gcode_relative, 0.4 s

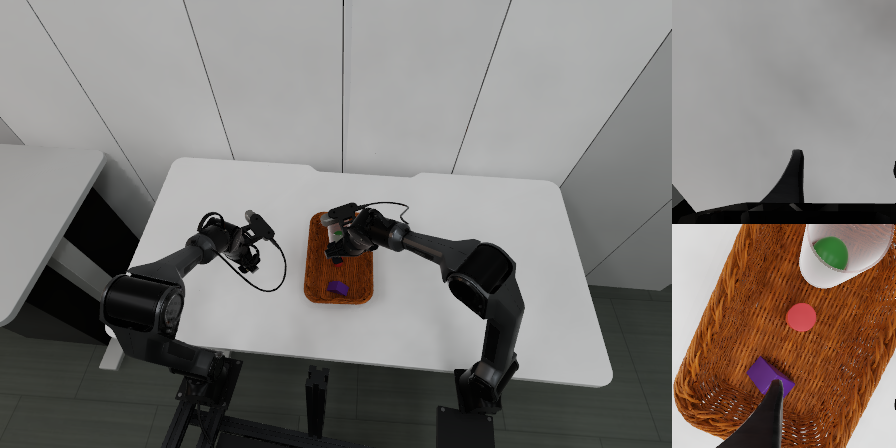R 304 -7 150, 24 10 -96, 40 -91 0, 69. L 289 273 151, 30 6 -95, -67 -69 -26, 66. Camera -179 -1 1012, 55 3 -83, 4 -100 -2

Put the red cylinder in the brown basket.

T1 G91 G1 X-0.4 Y0.3 Z0.0 A0.0 B0.0 C0.0 S70.0
T2 G91 G1 X0.0 Y0.0 Z0.0 A0.0 B0.0 C0.0 S66.1
